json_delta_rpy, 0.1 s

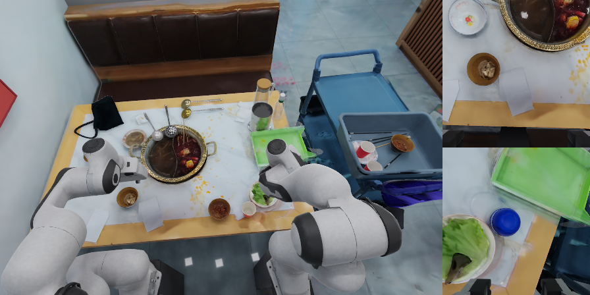R 375 -349 252, 14 -27 -95, 37 -88 30, 38. L 327 329 356, 0 -2 -100, 2 -100 2, 78. Camera -124 -48 1258, 54 -3 -84, -8 -100 -2

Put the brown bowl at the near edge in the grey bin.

{"right": {"position": {"x": -7.3, "y": 27.3, "z": -9.3}, "rotation": {"roll": 0.1, "pitch": 0.0, "yaw": -1.1}}}
